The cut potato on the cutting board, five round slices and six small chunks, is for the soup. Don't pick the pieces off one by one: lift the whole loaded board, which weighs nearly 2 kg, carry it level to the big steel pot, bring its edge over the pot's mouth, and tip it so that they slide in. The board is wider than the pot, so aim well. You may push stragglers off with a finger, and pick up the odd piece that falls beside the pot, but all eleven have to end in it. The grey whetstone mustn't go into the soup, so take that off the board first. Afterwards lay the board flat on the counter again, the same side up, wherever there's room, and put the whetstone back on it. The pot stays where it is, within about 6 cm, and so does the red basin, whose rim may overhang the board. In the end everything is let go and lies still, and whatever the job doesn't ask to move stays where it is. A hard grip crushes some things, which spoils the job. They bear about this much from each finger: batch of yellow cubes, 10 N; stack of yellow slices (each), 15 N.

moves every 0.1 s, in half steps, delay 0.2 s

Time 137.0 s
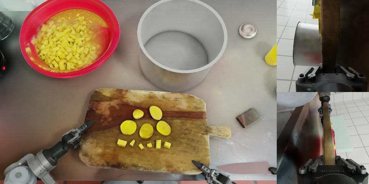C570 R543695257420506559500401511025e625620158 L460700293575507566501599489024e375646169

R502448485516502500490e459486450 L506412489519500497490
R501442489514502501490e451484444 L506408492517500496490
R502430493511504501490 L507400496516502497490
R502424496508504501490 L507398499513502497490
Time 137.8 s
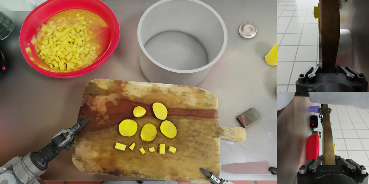C570 R543672253420499560501400498025e612609145 L461673291576498565501600501024e375636164

R527438540503510500490 L540420558507508496490e449496584
R533460556502512499490 L550442579506510498490e427496635
R534480563500512500490e511532504 L552466590504512499490
R531490569500510500490e521542508 L547476594504512499490
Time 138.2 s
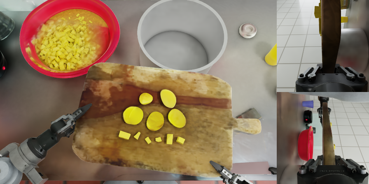C570 R549659261425498566501400497025e606607140 L470659304579497561502600503024e367630183

R528494571500510500490 L544482597502512499490
R526494573499510498490 L543484598502512499490
R522496568499508498490 L538486592503510500490
R520498565499508498490 L535486586503510500490
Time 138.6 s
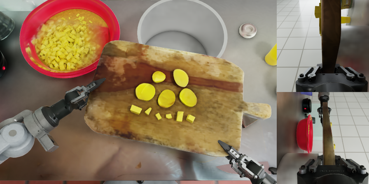C570 R554658274429498570501400499025e611612143 L477658322583497556503600501024e360617217

R515498553499506498490e525536523 L528486571502508499490
R511494546500506500490e517534517 L523480560504506499490
R509496532 L516478539505504496490
R506496522 L511480528505504496490
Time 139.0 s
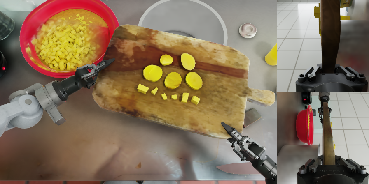C570 R557658284432500573501400500025e617617148 L483659336586499552501600500024e367600245

R505498512 L506480513
R504496507 L504478507
R504496505 L503476503
R504496505 L504476502
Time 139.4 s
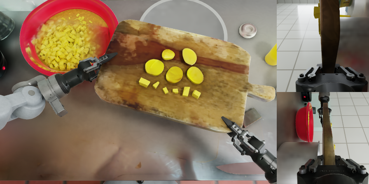C570 R557658287432500574500400500025e618619150 L483659339586499550501600500024e369598250

R504496505 L505476503
R504496505 L504476502
R504498502 L504480502
L503486500
L503490500
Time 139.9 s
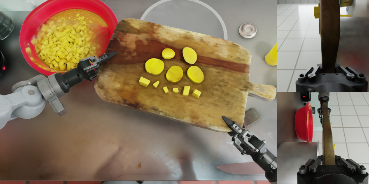C570 R557657287433499574501400499025e618619150 L484658339586498550502600501024e369598250

L503492500
L503494500
L502496499
hold
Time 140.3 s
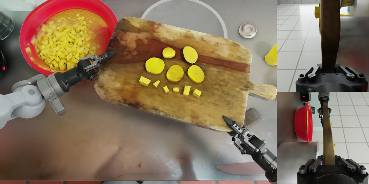C570 R557657287433499574501400499025e618619150 L484657339586497550503600502025e369598250

hold
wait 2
R501492502496502501490 L501496502496500501490
R501484502493502501490 L503492503491500502490
R500470503487500501490 L500486503486500505490
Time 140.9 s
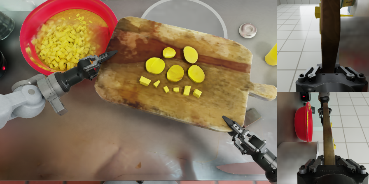C570 R558656287433499574502400501024e618618150 L484656340586497550503600501025e369598249

R498462504481500503490 L498484501481500506490
R500454506481500503490e484488485 L500478503481500506490
R501454507481500503490e485496486 L501478504480500507490
R501452510483500502490 L500478506481500506490
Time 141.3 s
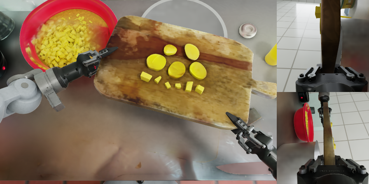C570 R558649288433506574505401513024e617613148 L484652340587506550499599489025e368594245

R499454511483498502490 L500480506481500506490
R502462511481498503490e507494508 L500486506481500506490
R502464511483498502490e508514506 L501486507483500504490
R502466511487498501490 L501486507486500505490
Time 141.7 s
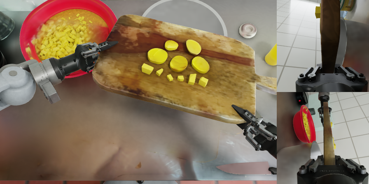C570 R559640290433514573509404526024e616610148 L485647342586516549496597476025e368590242

R502468514487500501490 L499484508486500505490
R502474514486500502490e517514517 L499490508486502505490
R503476513489498502490e520534517 L501490507488502505490
R503472513491498502490 L501486507488500505490
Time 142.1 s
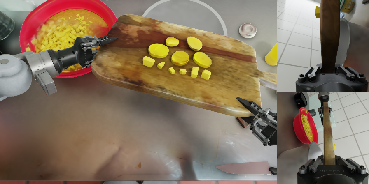C570 R559633293433520571511407536024e618610150 L485645343585523547494594465026e370585241

R505470514490500501490 L501484507488500505490
R505474514489500502490e525528529 L501488507488502505490e507490505
R505476514489498502490e529542533 L501490507487502503490e508490506
R506474516491498502490 L501488510489500502490
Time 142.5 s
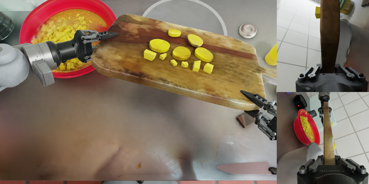C570 R560628295432524569513411544024e622614154 L485642344585529544491590458025e372581242

R506472516491498502490 L501486510489500502490
R504474517489500502490e528524542 L501486510489500502490
R504474517489500502490e528530544 L499488511490502504490
R505478514493498501490 L499486508491502502490
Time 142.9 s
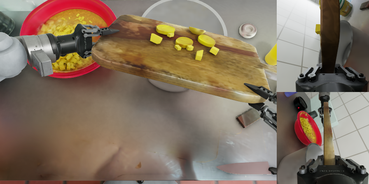C570 R561623299431529567514416552024e628619162 L486640346584535541489586449025e375578244

R505480512496498501490 L499486508493500504490
R504490507 L498494504
R504494505497500500490 L498498504e494510502
Re505510509 L497502503e493514501
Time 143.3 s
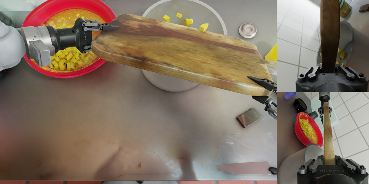C570 R561620301431531566515417554024e631622166 L486638347584538540488584447025e376576245

Re504510507 L496502501
L496502501
L496504501
L496504501
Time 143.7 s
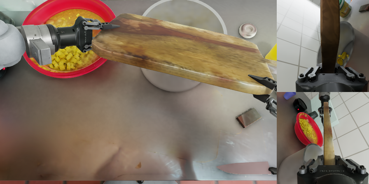C570 R561620301431531565515418555024e631622167 L487638347584538540488584446025e376577245

L496502501
L496502501
hold
hold
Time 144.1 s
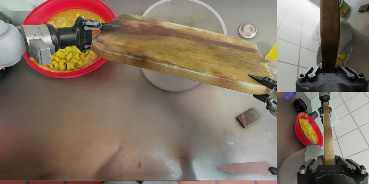C570 R561620301431531565515418555024e631623167 L486638347584538539487583446025e375577245

R499508496504500499490 L497504500503500497490
R498514491507500499490 L497506497506500498490
R495534476516500497490 L496518490514500495490
R492550467524500495490 L494526484523498493490
R489570460529500493490 L493540477529498491490
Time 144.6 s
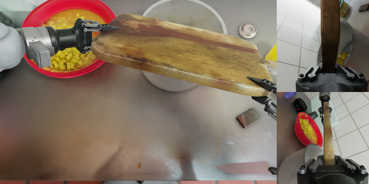C570 R561624298431526568513413547024e626624160 L486639346585533542489588454024e372582243

R487578458532502494490 L493544477532498491490
R487584461532502494490 L493546480532498491490
R488584465532500494490e413600446 L493546482533498490490e482562500
R489584470533500495490e403622462 L491546481533498490490e487558506
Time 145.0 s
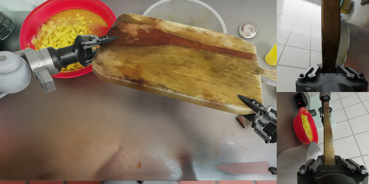C570 R559640291433514573506403524024e613633148 L485648341587516547495597476024e368592242

R489582472534500494490 L491542481535496488490
R487566461527498498490 L482530458529492491490
R480558438520492499490 L474528430522492494490
R477538428511490501490e496412477 L466520410513490497490
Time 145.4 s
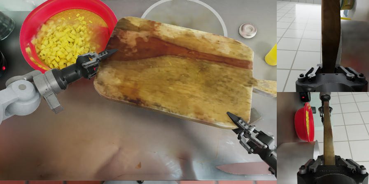C570 R557654284432501573500400501024e603637140 L482655334586500551501600499024e363604234

R478518426504492502490e492414478 L464506407506488498490
R476502430503492503490 L462494405505488496490
R476498433501492502490 L462492408505488496490
R475498434503492503490e483432486 L461490409505486496490e551600291
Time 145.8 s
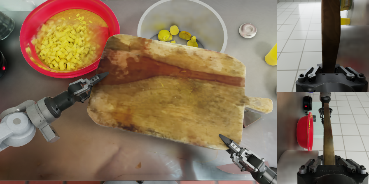C570 R553659271427499568499400497024e601624137 L476658317583497555502600502024e361619210

R473500436503492503490e488430492 L459490411504486499490e566538317
R467520441500492503490 L456514416502488499490
R467536447498492501490 L454534423502488499490
R473564466e541490525 L467564450499490498490
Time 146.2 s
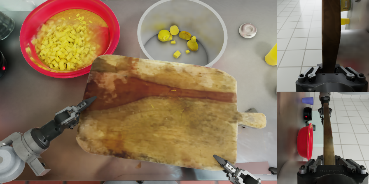C570 R547661258422498563500400496024e600615136 L467660298579496561502600505024e369636174

R480586483497498503490e568508541 L478586474499494498490
R485596492494498502490 L489600494496496498490e484514530
R489592499494498502490 L493598504493496498490e477520544
R491580508491500502490e554538543 L495590512492498499490
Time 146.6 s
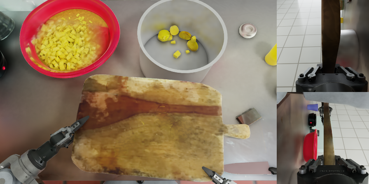C570 R543679253421499561500400499024e608617141 L461679290576497564502600502024e374637165

R491570511486500502490e558522551 L495586515489498499490
R492554512484500500490 L499572517486498499490
R495542512483500502490 L500562518483498499490
R495528512486500502490e534500536 L502546517486500499490
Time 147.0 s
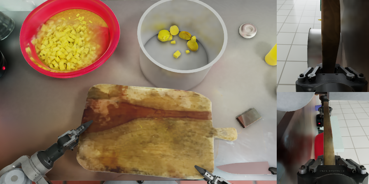C570 R543693255421506561500400510024e617623149 L461697293576504565502600491024e371642172

R495520512486498502490e538492541 L500538516489500499490
R495514510489498502490 L501532513490498501490
R494510505490500501490 L499530508489498502490
R494502505 L498520507491498502490
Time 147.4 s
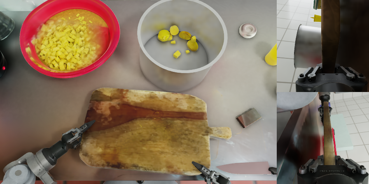C570 R543698258421511560501402519024e622623154 L461705294576510564502598482025e370644176

R494496505498500501490e520486523 L498514507
R494494502e520486523 L498508507
R494494500 L498506501
R495494497 L497506500
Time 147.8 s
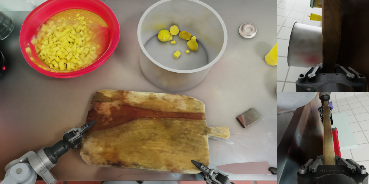C570 R543700259421513560500402522024e624623157 L460708295576512563502598479024e370645178

R495492497 L498506501
R495492497 L498504501
R495494497 L498504501
R495494497 L498506501
R495494497 L498506501
R495492497 L498504501498498501520
R495492497 L498504501498498501520
R495494497 L499506498500500503518
R494494500 L506510489497502503507
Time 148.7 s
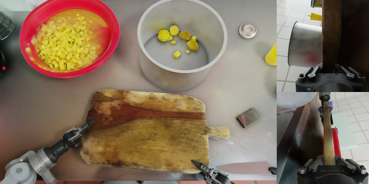C570 R543700259421513560501402522024e625622158 L459707297575512565502598480039e370645178

R494494500 L506508492
R494494500 L505504496
R496494498 L503502497
R496494498
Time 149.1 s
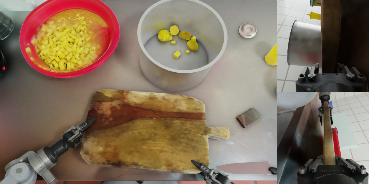C570 R543700259421513560501402522024e625622158 L460708296576513564501598479043e370644178

R497494500 L492500491
R496494501 L483496483
R496494501 L460492466
R497496500 L444488451
R500500500 L435484450501492504500
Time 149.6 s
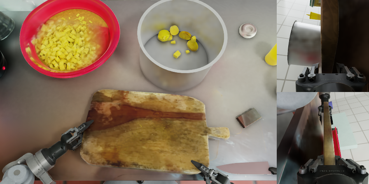C570 R542700258421513560501402522024e625622158 L455706291576513564502598479043e370639173

R499504498503500500490e508502512 L432480456502484506500e522436433
R500512497507500499490e509510513 L448464474505464512500e551446403
R503518497507500499490 L461454492507446518500
R503522497508500501490 L483446496509450513532
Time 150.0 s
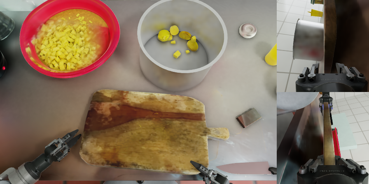C570 R542700258421512560500402520024e625623158 L442704285565516574498598480043e375630162

R503524497510500499490 L491450502509460511532
R503514500507500499518 L494468502505474506524
R504506502506500498518 L498478501503484503508
R505506503495500486532 L498490501503492503500
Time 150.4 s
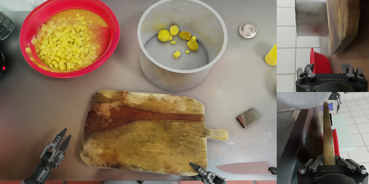C570 R542704257421508560500401514025e626625159 L439695285539516591495599485074e388626146

R508512503483502475520 L502496499
R507514499478502469519
R505522496477500467510
R507526496478500469505e470478463
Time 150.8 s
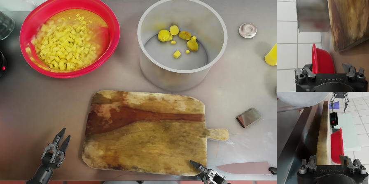C570 R542704258423523559488403522061e624621157 L439694285536516592495599485075e391626143

R509526498482500473500e464496459 Le513506491
R511522501489502481500 Le515506490
R511516504492502485500
R514514498494502490500e480504480
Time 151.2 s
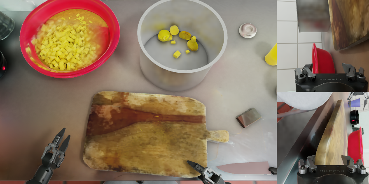C570 R542708257428543554472410533067e620616152 L438694285535515592495599486075e392627143

R518510493493502492500e475504474
R534512487495502491500
R541512480494502490500
R547518475491502487500
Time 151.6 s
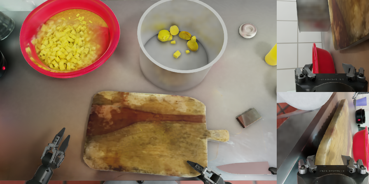C570 R543708256430547553468412536067e616615148 L438694285536515592495599486075e392627142

R547516472491502487500e468478472
R546512473495502491500e465484472
R553520470496504493500
R546528476493504492500 Le510504494
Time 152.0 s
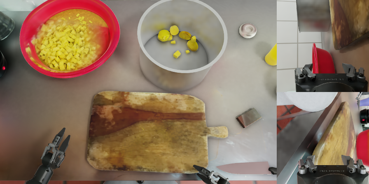C570 R549706251431551552465414537066e612611144 L438694285536515592495599486075e393627142

R532530485493504492500 Le510504494
R523526490495502494500
R522526492495502494500
R523526490495502494500
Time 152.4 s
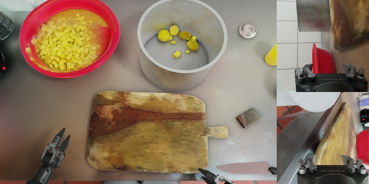C570 R551706250431551552465414538066e609609142 L438694285535515592495599486075e393628142

R522526492495502494500
R514518495496502495500
R507510496
R504504499
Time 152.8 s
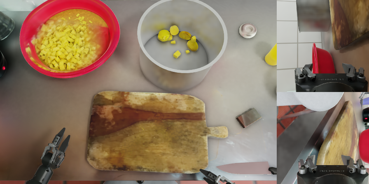C570 R553709249433554551463416540066e609609142 L438694285536515592495599486075e393628142

R503504497
hold
hold
hold
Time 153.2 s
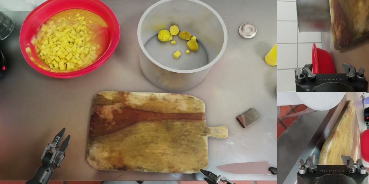C570 R554710249433554551463416540066e609608142 L438694285536515592495599486075e393628142

hold
R507484505494512505500
R514468509489522512500
R533444532480544526500
R556432552471562536500e458466476
R575452570469566540535e488488495
R582472585469564543535
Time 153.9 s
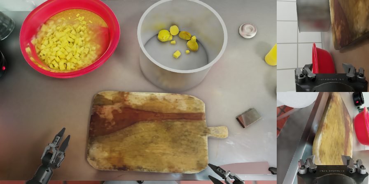C570 R561700255442552563495420560066e607604141 L438694285536515592495599486075e393628141

R591494586467558545526
R592504581469552543508e548536530
R602516571469546543500e537558521
R610514571473546545500
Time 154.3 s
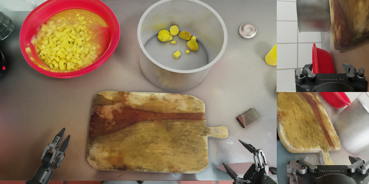C570 R579698272456552573548444568101e612604146 L438694285536515592495599486075e393628141

R616524563470540542500
R612528556469532540500e545558543
R600524548472524532500e532570533
R588514546480520526500
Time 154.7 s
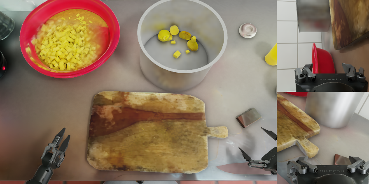C570 R603703285460556572581485556101e621613154 L438694285536515592495599486075e393628141

R557508532486512517500
R538506522492506509500e514528519
R516500512e501526504
R507498508
